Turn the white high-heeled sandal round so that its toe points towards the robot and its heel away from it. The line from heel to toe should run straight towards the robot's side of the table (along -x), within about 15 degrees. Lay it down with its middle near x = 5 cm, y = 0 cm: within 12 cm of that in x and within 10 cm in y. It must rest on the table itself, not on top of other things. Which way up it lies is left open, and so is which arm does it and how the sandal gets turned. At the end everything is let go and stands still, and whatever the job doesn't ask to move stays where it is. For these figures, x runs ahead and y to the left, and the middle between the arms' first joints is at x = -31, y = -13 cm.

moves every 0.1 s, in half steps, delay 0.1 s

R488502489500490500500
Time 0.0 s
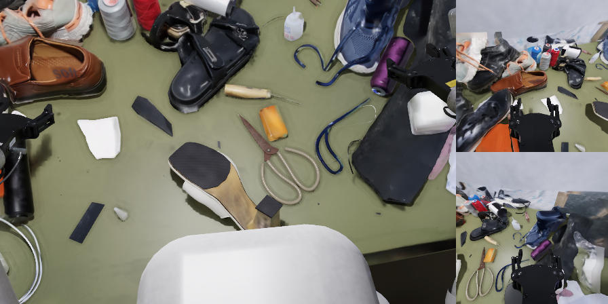C572 R579722361470558576593502536071e585713240 L416727344515560578598500482070e432718226

R477504480498478501500
R469508468495468497500
R465510463494464495500
R453512452492452494500
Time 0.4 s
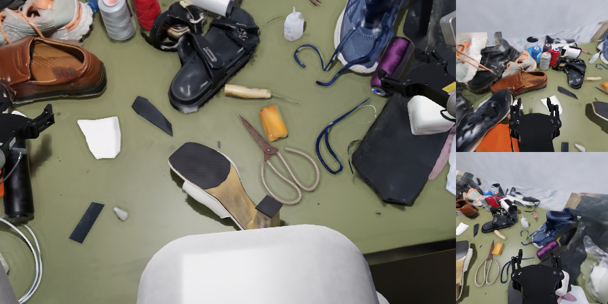C572 R573722357457559569586503551071e591711239 L416727344515560578598500482070e432718226

R444514444489444491500
R437516434487432485500
R426514425484422482500e611420553
R419514419484414476500e606406584
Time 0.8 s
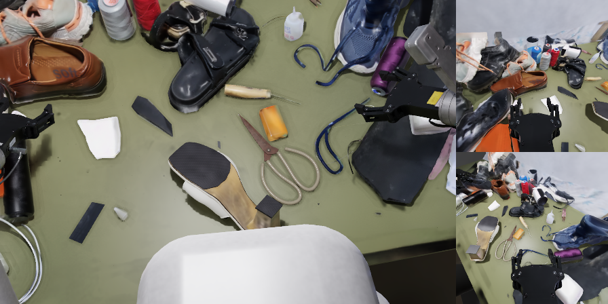C572 R558724344436566539556505583071e605703244 L416727344515560578598500482070e432718226

R423518415487408466500
R417514417490404463500
R418508421495404459500e526366668
R424506426502406455500e491362675
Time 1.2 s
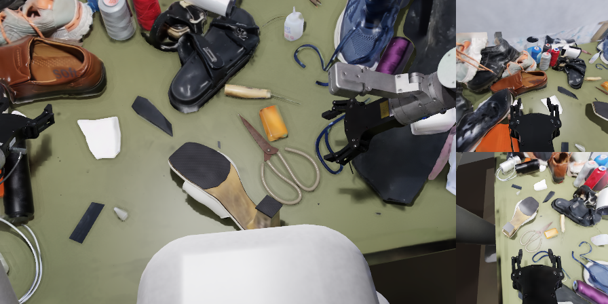C572 R540729325440579491498510600071e619684264 L416727344515560578598500482070e432718226

R421506424508400453500e448354687
R426504427512404452500e418358677
R430504432518406452500e388364668
R443502447522418457500e380382637
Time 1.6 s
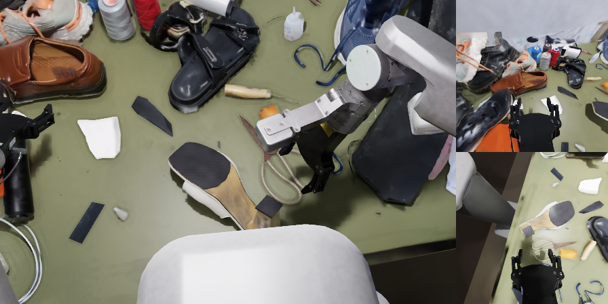C572 R526731311469589468453514587071e613667289 L416727344515560578598500482070e432718226

R452498463521434468500e385406600
R461496477517456480500
R468500479513468488500
R482500485506482494500
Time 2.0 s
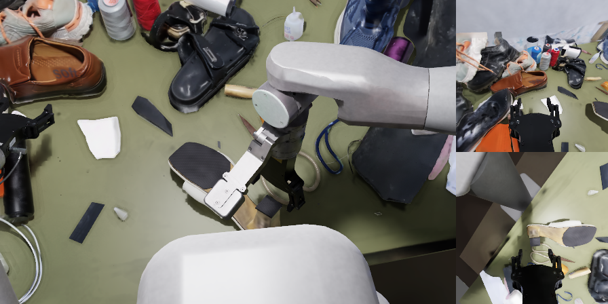C572 R517732304499596473425518564071e594652307 L416727344515560578598500482070e432718226

R494500494501494497500e482482510
Re493484504
hold
hold
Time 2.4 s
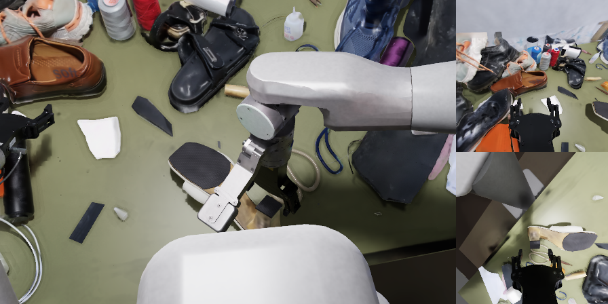C572 R516732302503597474423518561071e590649309 L416727344515560578598500482070e432718226

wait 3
R501512496
R502524493
R505546488
R505560484497498499500e485498505
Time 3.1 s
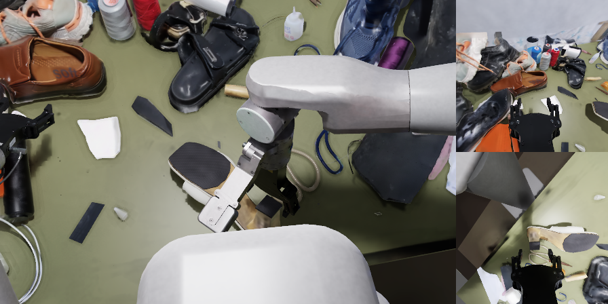C572 R516735302502597475422518560071e590650309 L416727344515560578598500482070e432718226

R508564479e482496508
R508558487
R505540490
R503526491
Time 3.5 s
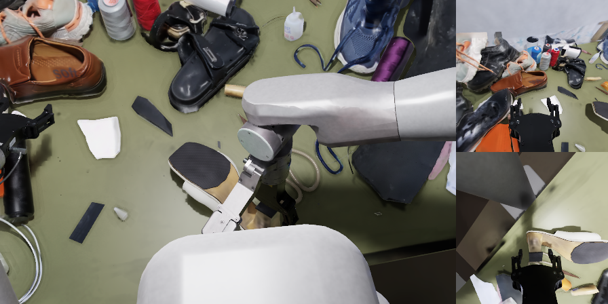C572 R517747299503597474422519560071e587651310 L416727344515560578598500482070e432718226

R501510496e491488505
R499504498e491484505
R501498504
hold
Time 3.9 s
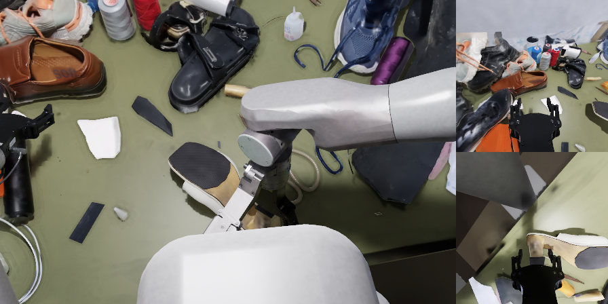C572 R517749298503596474422519560071e586651311 L416727344515560578598500482070e432718226

hold
hold
R500500500500500500460
R500500500500500500460
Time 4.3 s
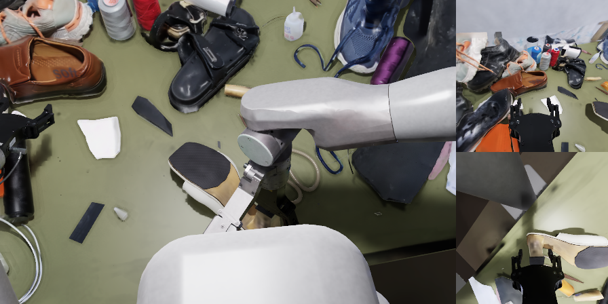C572 R517749298503596474422519560065e586651311 L416727344515560578598500482070e432718226

R500500500500500500460
R500500500500500500460
R500500500500500500467
R500500500500500500468
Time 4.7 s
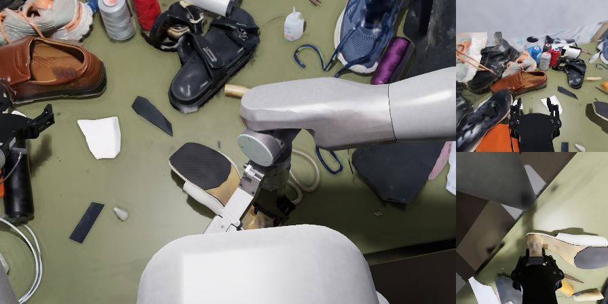C572 R517749298503596474422519560033e586651311 L416727344515560578598500482070e432718226

R500500500500500500468
R500486500
R500474500
R499462504
R497456505e501456502
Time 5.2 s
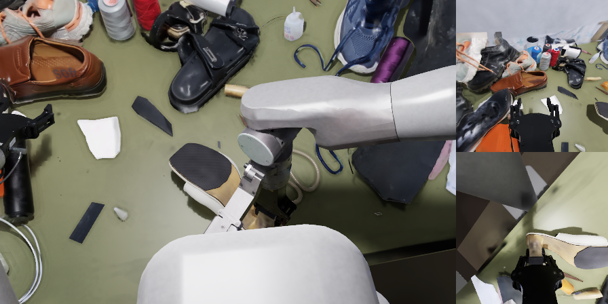C572 R517746297504596473422520559033e586649311 L416727344515560578598500482070e432718226

R497472505e499464503
R501490510
R499498503
hold
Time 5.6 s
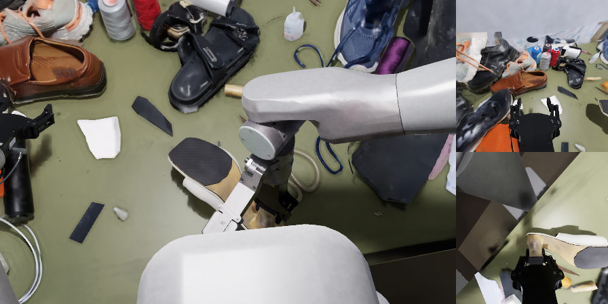C572 R517741298503596474422519560033e586644311 L416727344515560578598500482070e432718226

hold
R496498508504490505490
R492498513507478510490
R489500518510470512490
R488500523510468512490e490474503
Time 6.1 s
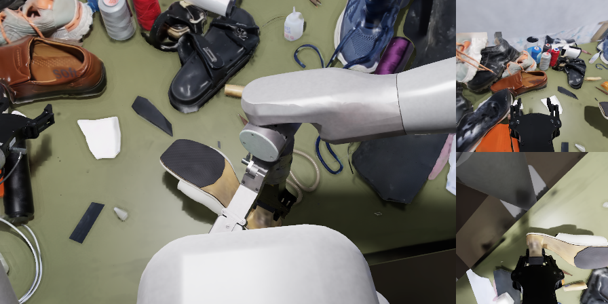C572 R516741300502597477415513551033e586643311 L416727344515560578598500482070e432718226

R482500529511458515490e486472502
R478498536514450517490
R470498543514440517490
R461498548514432519490
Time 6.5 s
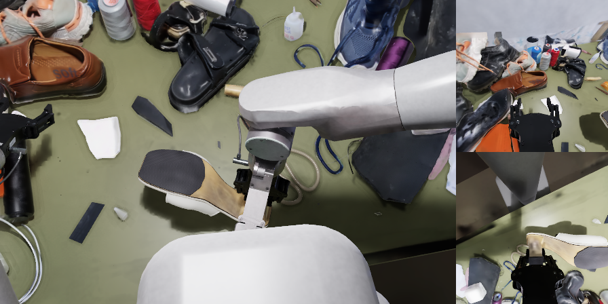C572 R512741305496599485402500521033e584639311 L416727344515560578598500482070e432718226

R449500556516424516490
R441500559517420514490
R428500559521416508490
R421498557526412502490e425518509
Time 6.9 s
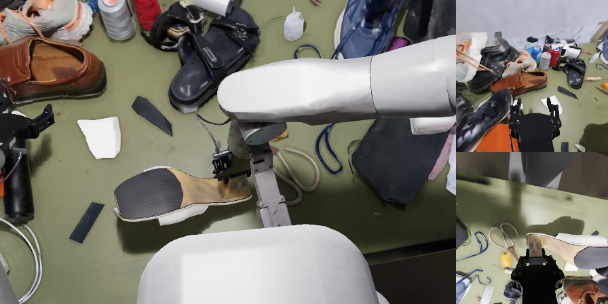C572 R502742317492599493407490463033e575638313 L416727344515560578598500482070e432718226

R411496549530412497490e418526507
R405500539532416496490
R405500526536420495490
R412496520538424494490
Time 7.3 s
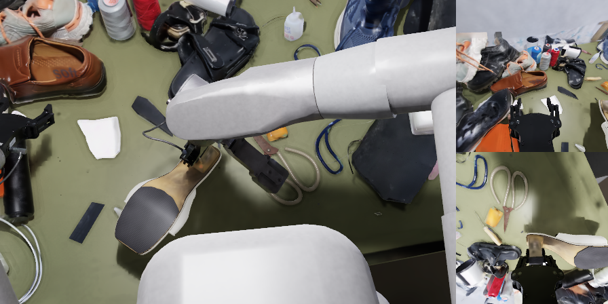C572 R485741328493599513448508415033e560641314 L416727344515560578598500482070e432718226

R423494510537434497490
R434492504533444498490e460504494
R449502499529454499490e471506495
R456512495525460500490
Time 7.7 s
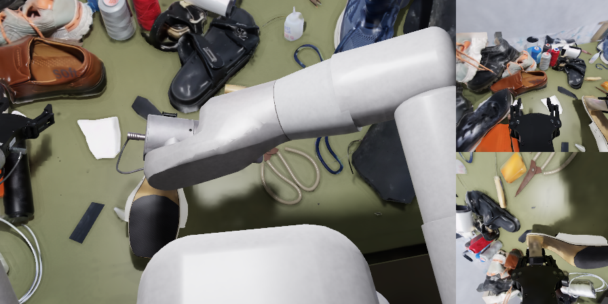C572 R471740332484593535490533406033e550641313 L416727344515560578598500482070e432718226

R466518492521468500490
R473518494517472501490
R484516497509484501490e497524499
R497514499e507532502
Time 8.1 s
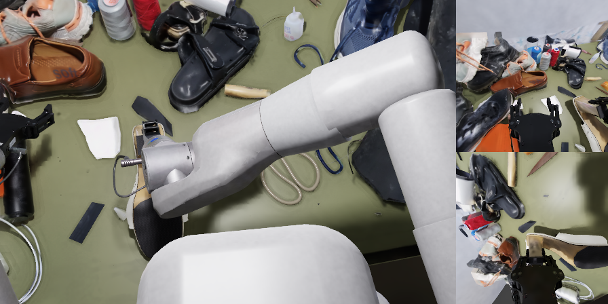C572 R464742331475587543510547412033e546642312 L416727344515560578598500482070e432718226

R499510498
hold
hold
hold
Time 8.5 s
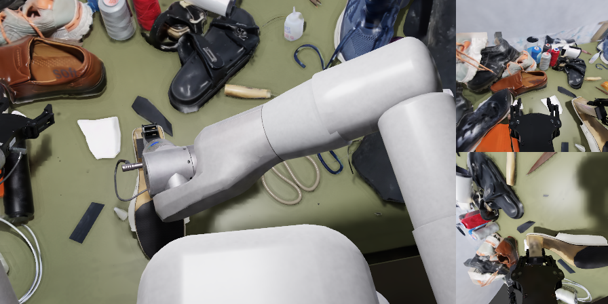C572 R464744331475587543511547412033e546646312 L416727344515560578598500482070e432718226

hold
hold
R500500500500500500519
R500500500500500500519
R500500500500500500516
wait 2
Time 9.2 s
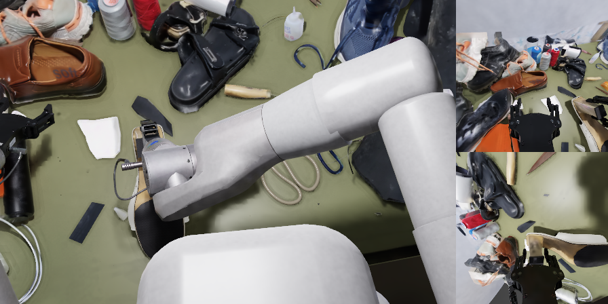C572 R464744331475587543510547412049e546646312 L416727344515560578598500482070e432718226

hold
hold
R506484492500500500520
R512466484500500500520
R514442472500500500514
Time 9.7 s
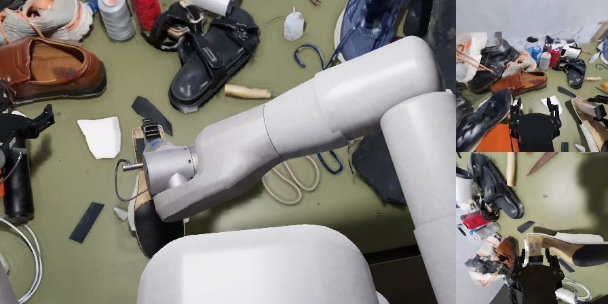C572 R465742330475587543510546412061e548645312 L416727344515560578598500482070e432718226

R517428467
R512438473
R509452482
R506476492
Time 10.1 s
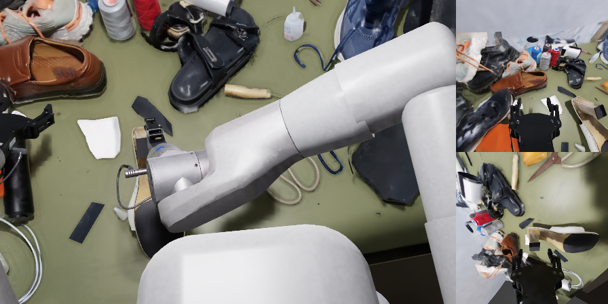C572 R468731324476587543510546412069e552640313 L416727344515560578598500482070e432718226

R499490498e497482499
Re493486498
hold
hold
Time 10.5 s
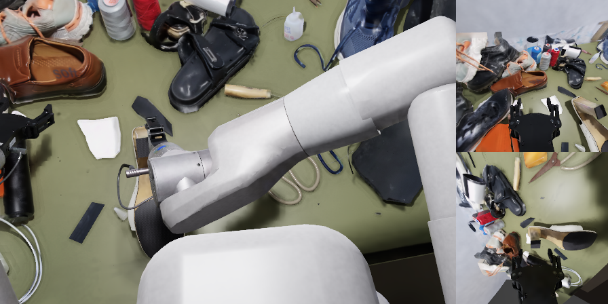C572 R468729324475587543510546412069e553637313 L416727344515560578598500482070e432718226

R499502496
hold
hold
hold
hold
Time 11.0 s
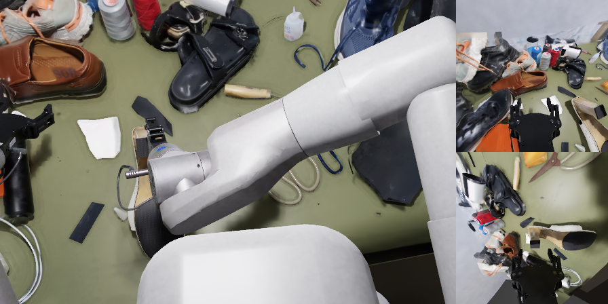C572 R468729324475587543510546412069e552637313 L416727344515560578598500482070e432718226

hold
hold
hold
hold
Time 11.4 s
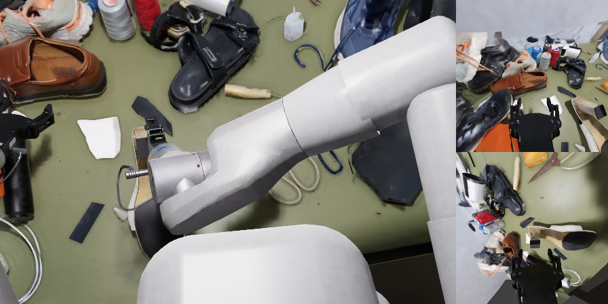C572 R468729324475587543510546412069e552637313 L416727344515560578598500482070e432718226

hold
hold
hold
hold
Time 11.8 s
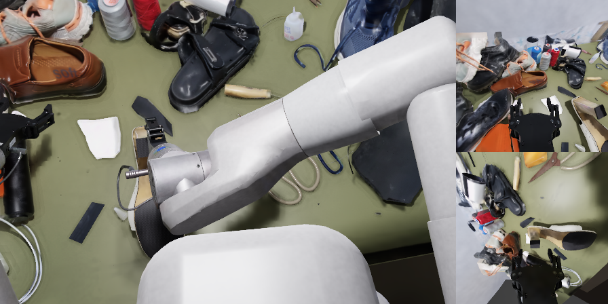C572 R468729324475587543510546412069e552637313 L416727344515560578598500482070e432718226

hold
hold
hold
hold
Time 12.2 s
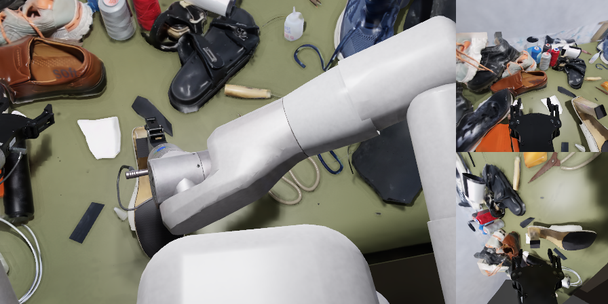C572 R468729324475587543510546412069e552637313 L416727344515560578598500482070e432718226

done
